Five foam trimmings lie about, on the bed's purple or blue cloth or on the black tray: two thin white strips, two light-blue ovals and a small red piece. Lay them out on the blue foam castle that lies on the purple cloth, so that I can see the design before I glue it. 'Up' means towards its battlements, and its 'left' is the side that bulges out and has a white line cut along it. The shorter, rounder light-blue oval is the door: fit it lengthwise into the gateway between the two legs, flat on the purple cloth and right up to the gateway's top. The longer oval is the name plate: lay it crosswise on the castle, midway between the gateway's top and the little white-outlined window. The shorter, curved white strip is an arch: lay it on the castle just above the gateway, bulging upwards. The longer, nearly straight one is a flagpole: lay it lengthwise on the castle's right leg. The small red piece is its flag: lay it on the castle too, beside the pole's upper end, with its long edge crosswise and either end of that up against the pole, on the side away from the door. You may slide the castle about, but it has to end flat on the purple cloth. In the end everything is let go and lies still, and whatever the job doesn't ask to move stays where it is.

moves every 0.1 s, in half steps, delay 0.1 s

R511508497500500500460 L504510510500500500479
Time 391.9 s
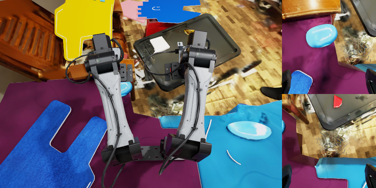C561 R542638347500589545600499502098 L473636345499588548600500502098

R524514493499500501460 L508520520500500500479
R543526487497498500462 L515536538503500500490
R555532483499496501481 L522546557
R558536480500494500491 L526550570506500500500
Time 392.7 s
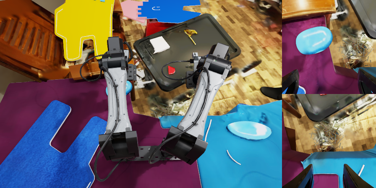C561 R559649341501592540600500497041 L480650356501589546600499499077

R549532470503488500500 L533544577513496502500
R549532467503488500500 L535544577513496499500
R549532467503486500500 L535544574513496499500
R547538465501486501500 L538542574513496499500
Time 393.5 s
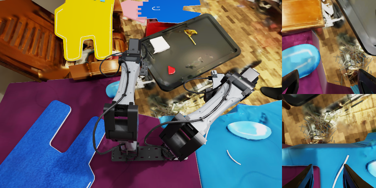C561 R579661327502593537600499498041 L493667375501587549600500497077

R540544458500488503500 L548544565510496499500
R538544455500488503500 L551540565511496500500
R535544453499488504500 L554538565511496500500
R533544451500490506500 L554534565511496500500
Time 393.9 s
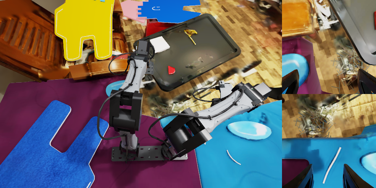C561 R588668318502594535600498499041 L501676382501587549600501496077

R532546450500490506500 L557528568513496499500
R529546447500490506500 L558522569514496497500
R528546448501490504500 L561520569514496497500
R526544447501490504500 L562524565514496497500
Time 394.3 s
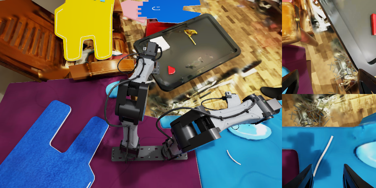C561 R597676307502595532600498499041 L512685391501587550600501496077

R524544444501490504500 L565526562513496499500
R521544444500490506500 L565526559511496497500
R519546442500490506500 L567524561511496497500
R518546441500490506500 L565524556511496497500
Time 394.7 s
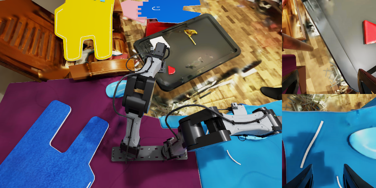C561 R603681298502595532600497500041 L521691397502586552600501495077

R515546438500492506500 L567528552510496499500
R514544434497492506500 L567534549508496500500
R512544435497492506500 L567538546508496500500
R511544434497492506500 L564542544507496499500
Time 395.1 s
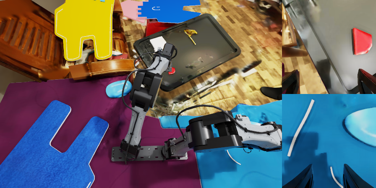C561 R608688287502595530600498501041 L532697404502585553600501495077

R511542431497492506500 L561546541507496499500
R510536432497492503500 L559544538507496499500
R508528439497492503500 L553540532507496499500
R504522452499492501500 L545530526507496499500
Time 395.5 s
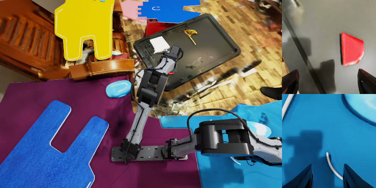C561 R611696276500596528600499501041 L541706409502584554600501494077

R502518462500494503500 L538522525507496499500
R498516469500494506500 L531516523507496499500
R495512474500496506500 L526516522507496499500
R495510480500496506500 L521516516506496500500
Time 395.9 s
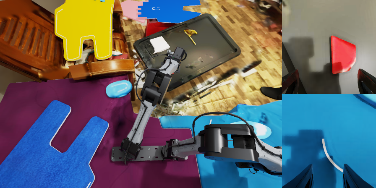C561 R612699269501596527600498503041 L547710412503584555600501494077

R492508483501496507500 L520516514
R490506490501498507500 L515510513
R490506490501498507500 L515508513
R490506490501498507500 L515510510
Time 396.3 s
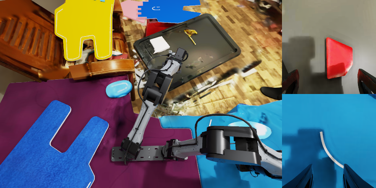C561 R613700266502596526600497504041 L549712413502583556600500495077

R489508486503498509500 L518512510
R489508488503498509500 L515516507
R489506494504498507500 L510512504
R487502501504498507500 L504510501
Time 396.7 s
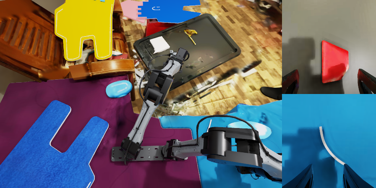C561 R613701264501597526600497504041 L551713414503582557600500495077

R489502503504500507500 L501506501
R487502504504500507500 L501506501
R487502504504500507500 L501506501
R486502503503500509500 L501506501
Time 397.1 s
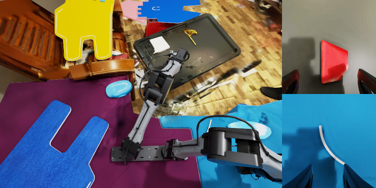C561 R613701264502597526600497504041 L551713414503582557600500495077

R486502503503500509500 L503506503
R484502504503500509500 L503506503
R484502504503500509500 L501506501
R484502504503500509500 L500506500
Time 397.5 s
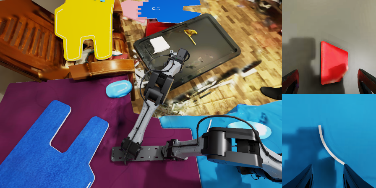C561 R614701264502597526600497505041 L552713414502582557600500496077

R484502504504500510500 L500504500
R484502504504500510500 L500504500
R484502504504500510500 L500504500
R484500504504500507500 L500504500
R484500504504500507500 L501504499
R487500504504500507500
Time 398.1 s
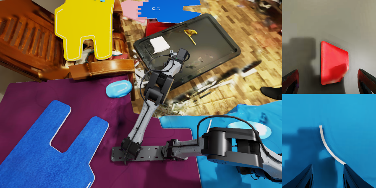C561 R613701264501597526600498504041 L552713414502582557600501496077

R490500504503500506500
R490500504503500506500
R490500504503500506500
R490500504503500506500
R490500504503500506500
R491498503
R490500504
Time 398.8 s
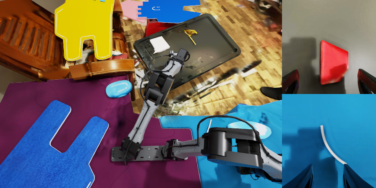C561 R613701264500597526600498504041 L552714414502582557600501496077

R493500504
R494500503
R494500503
R494504506 L501504504
R494510508 L503510509
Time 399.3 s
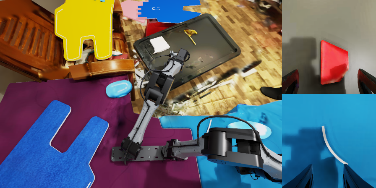C561 R612701264500597526600499504041 L552714414501582557600501496077

R494514511 L504514510
R494516511 L501514507
R494522511 L501512507
R494524514503502506500 L503510509
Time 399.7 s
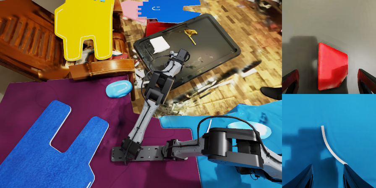C561 R612702264500597526600499504041 L553716416502582557600501496077

R494526517503502506500 L504510513
R494522517503502506500 L503510509
R493522518 L501512507
R493522518 L500514506
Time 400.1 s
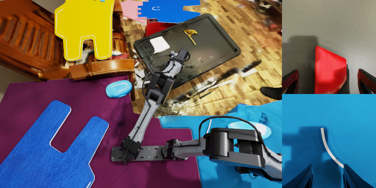C561 R613704265499596526600500504041 L554717417502582557600501496077

R493524518503504503500 L500516508
R494522517503504503500 L498514507
R494522514 L497514506
R494522514 L494514506
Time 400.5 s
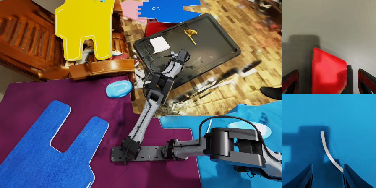C561 R612707266499597526600500504041 L554720418502582557600501496077

R491526514504502504500 L494514506
R491524514504502504500 L494514508
R491522514 L497514508
R494518514 L498514510
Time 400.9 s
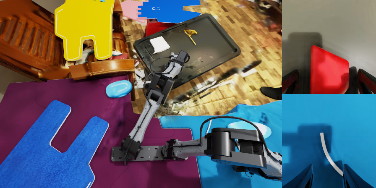C561 R612709266498596526600501503041 L554722418501583556600501496077

R494516514 L498514510
R494516514 L498510510
R493518513 L497510508
R494522514 L497510506
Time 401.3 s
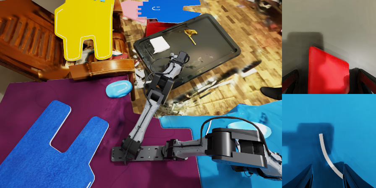C561 R612710266499597526600500503041 L554724419501582557600501496077

R494524514 L496510504
R496524513 L497510503
R500500500500500500500 L500500500
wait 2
L494500503
L494502500
L493502496
L492504491
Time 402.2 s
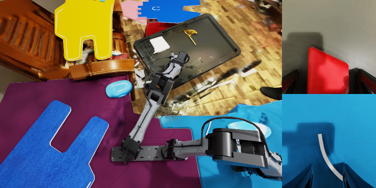C561 R612711266499596526600500503041 L555724419502582557600501496077

L489508486
L500500500500500500500
L500500500500500500500
hold
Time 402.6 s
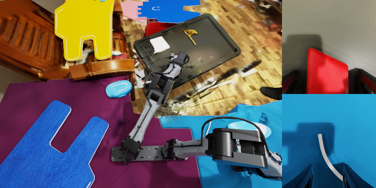C561 R612711266499596526600500503041 L555724419502581559600500496077

L497502497
hold
R500500500500500500460 L499502499500500500460
R500500500500500500460 L496502499500500500460
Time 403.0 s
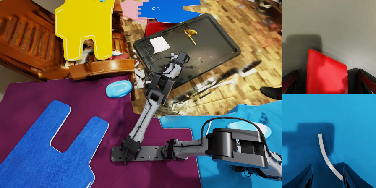C561 R612711266499597526600500503029 L555723419502581559600500496068

R497502500500500500483 L496502499500500500460
L496502499500500500460
L497502497500500500460
L499502499500500500460
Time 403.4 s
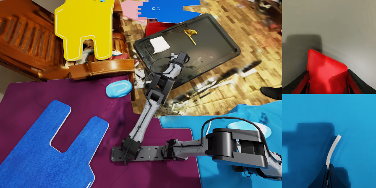C561 R613711266499597526600500503004 L555723419502581559600500496047

R506496500 L500488506
R516490499 L504476513
R518472499 L504450510
R518454499 L501432504
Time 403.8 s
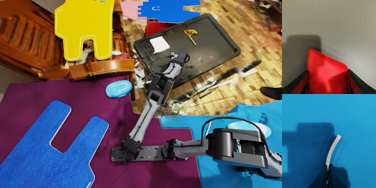C561 R614711266500597526600499503004 L556721421503580560600499496047

R507440504 L494422494
R496430510 L492406491
R490432524501498504498 L487390496
R488430534500496503498 L480378497
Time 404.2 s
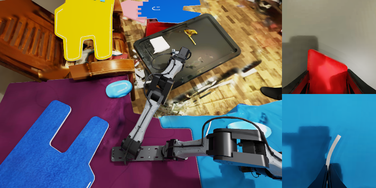C561 R616705266499597526600500504004 L555716420501582557600501496047

R488442551500494500498 L460384502503496497490
R488454562500494500498 L438394510506494497490
R485466568500494500498 L416414514506490497490
R483472569500496500498 L404436512503490497490
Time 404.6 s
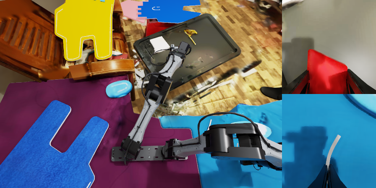C561 R616699274497597526600501509003 L550705420500582557600501499047

R478476569500496500498 L406448512504490496490
R475478569501496499498 L413448514507492496490
R475478569500496497498 L421442513510494493490
R476480567501496496498 L422436514513494493490
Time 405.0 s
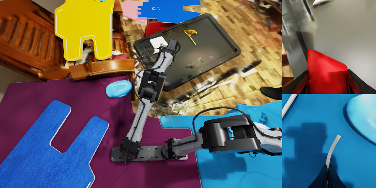C561 R612698285494597525599503515003 L533704420493584554600504507047

R479480568503496494498 L421432513513494493490
R479480568503496494498 L419432514513494493490
R476480567503496494498 L418436510513494493490
R473478567503496494498 L416440506511494495490
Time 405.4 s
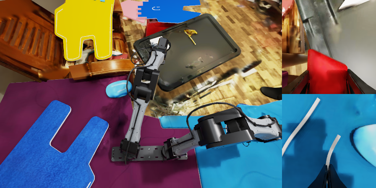C561 R608697296492597524598503520003 L519701421491584554599503513047

R472478566503496494498 L418444504511494495490
R469480566503496494498 L419442503511494495490
R466482563503496494498 L418444499511494495490
R463482563503496494498 L419442497511494497490
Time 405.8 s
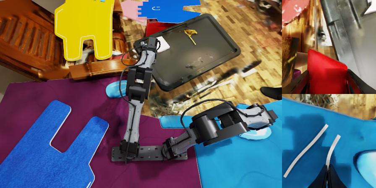C561 R602696307490597523596503526003 L505699420487584553598503519047

R464480560504496493498 L418442496511494497490
R462480559504496493498 L417444494511494497490
R461482557506496494498 L418446490511494497490
R459482556504496496498 L417448489511494497490
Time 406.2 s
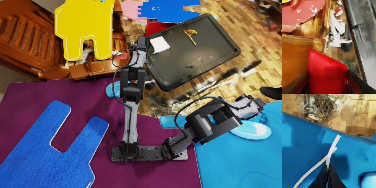C561 R595696316489597523595503532003 L490697418484584553597503525047

R455484554504496496498 L417446486511494497490
R454482553504496496498 L420448486511494497490
R451482550506496494498 L420448483511492497490
R451482550506496494498 L420450480511492497490
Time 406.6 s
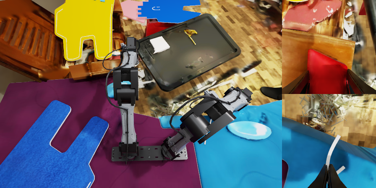C561 R587695325488597522593503538003 L476695414480583551595503532047

R450484549506496494498 L421450479511494497490
R447484546506496494498 L421450476510494499490
R447484543504496496498 L421450476510494499490
R447484540504496496498 L423452475511494500490
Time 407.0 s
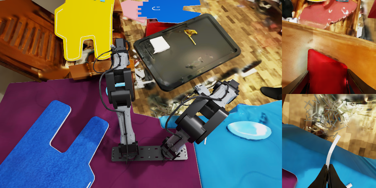C561 R577695332486597521590503543003 L462693410477584550592502539047

R447484537506496494498 L424454470511494500490
R443486536506496494498 L423456466511492500490
R443486533506496494498 L424454468511492500490
R443486533506496494498 L424452468511492500490
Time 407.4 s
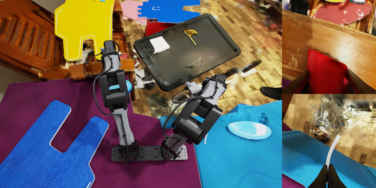C561 R567694338485597520587503549003 L448692404474584548589502545047

R443486530506496494498 L426454466511494500490
R441486529506496494498 L426456463511494500490
R440486527507496496498 L429458461510494502490
R439486523507496496498 L427458459510492502490
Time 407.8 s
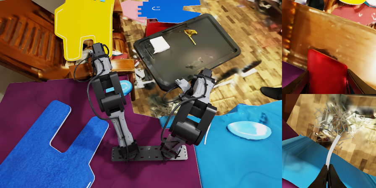C561 R554694343484597518583503555003 L434690396470583546585502552047

R437488521507496496498 L430458459510494502490
R437486519507496496498 L430458456510492502490
R437486519507496496498 L432458455510492502490
R439488517509496497498 L433460454510492502490
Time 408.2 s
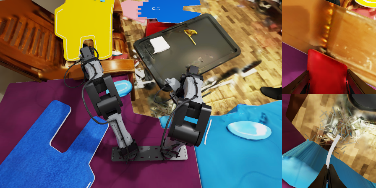C561 R544694344483597517580503560003 L423689389467583544581502558047

R436488514509496497498 L436462451510494502490
R435488510509496497498 L436464448508494503490
R435488510509496497498 L436462448510494504490
R436486509510498499498 L436462448510494504490
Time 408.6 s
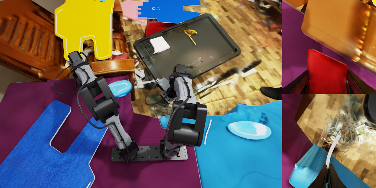C561 R532694345483597515576503565003 L411689380463584541576502564047

R436488506510498499498 L439462448510492504490
R435488504510496499498 L439462448510492504490
R435488502510496499498 L440462447510492504490
R436488500508496500498 L440464444510494504490
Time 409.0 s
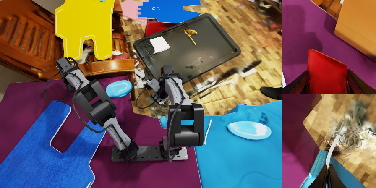C561 R521694344482597514572503570003 L399688370460583538571502570047

R436488497508496500498 L442464442508494506490
R435488496510496502498 L443466441508494506490
R434490492510496502498 L446466441508494506490
R435490490510498502498 L446464441508494506490
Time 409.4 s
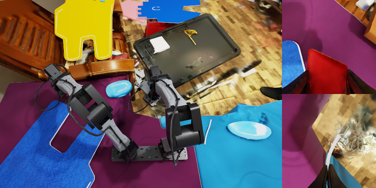C561 R509695341482598512567503575003 L389688360457583535566502575047

R435488490511498503498 L446466438508492506490
R437488489511498503498 L446466438508492506490
R437488486511496503498 L447466440508494506490
R438492485511496503498 L447466440508494506490
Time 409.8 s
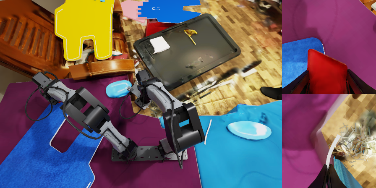C561 R499695337482598511562503578003 L380688348455584531559502580047

R438494482511496503498 L447468440508494506490
R440496481510498504498 L447470440507494507490
R440500481510498504498 L447480442507494507490
R442504481510498504498 L450492443507494507490
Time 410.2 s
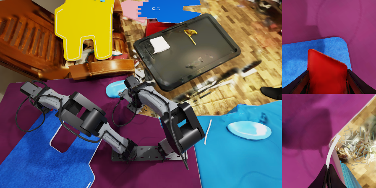C561 R489696331482598510557502582003 L372687336452583528553502585047

R445508478510498504498 L453508448507496507490
R447512476510498504498 L454524450506496506490
R462508489508502506498 L471522470506500503490
R465508492508502506498 L478528474504500501490
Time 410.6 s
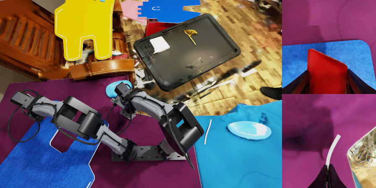C561 R480698325481598510552501586003 L364689326449582526547502588047

R468508495507502504498 L481526477506502503490
R468510492507500504498 L479528473506500503490
R469508491507500504498 L481528471506500503490
R476506495506502506498 L483522477
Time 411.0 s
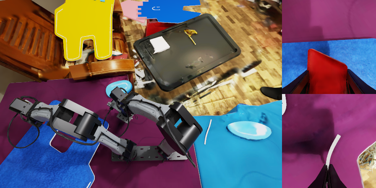C561 R476700322480598510550501586003 L362694320449582524545502589047

R479504498507502504498 L488514487504502504490
R482504501507502504498 L489510491504502504490
R482504501506502503498 L490510493506502503490
R486502505504502504498 L492508494506504503490
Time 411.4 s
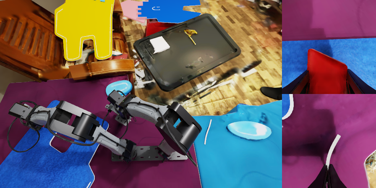C561 R474701319480597510549501587003 L360697318448582524544502590047

R486500505504502504498 L493510493
R484498504506500506498 L494512491504502501490
R482500501506500506498 L494512491
R483500503507500504498 L494510494
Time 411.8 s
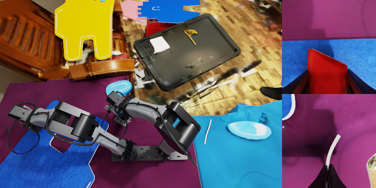C561 R474702319480597510549501587003 L359698316447582524543502590047

R489500505506502503498 L497506497
R491498508506502503498
R493498510504502504498 L499500501504504501490
R491498508506502506498 L499500501504504501490
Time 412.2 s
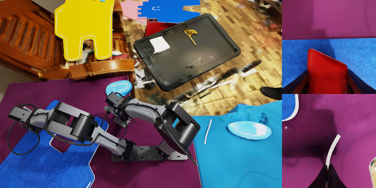C561 R473702318480597510549501587003 L358699315447582523543502590047

R491498508506502506498 L499500501504504501490
R491496508504502504498 L499500501504504501490
R490494510506502506498 L499500501504504501490
R490494510506502506498 L499500501504504501490
R490494510506502506498
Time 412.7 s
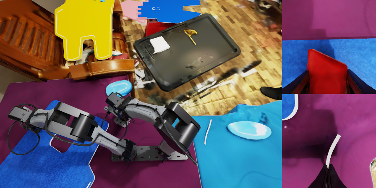C561 R473703318480598510549501587003 L358699315447582524543501590047

R490494510506502506498
R490494510506502506498
R491494508504502504498
R494496506
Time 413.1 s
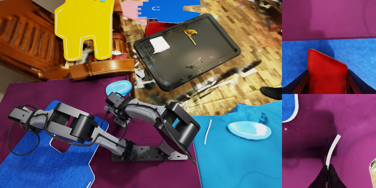C561 R472702318479597511549501587003 L358699315447581526544500590047

R497496506
R499496504
R499496504
R499498504
R499496504
R499496504
R499498504
R499498504
R499498504
R500498503
hold
R500502503503498500498 L501506501
R500508503503496500498 L500512503
R503512503503494500498 L499516504
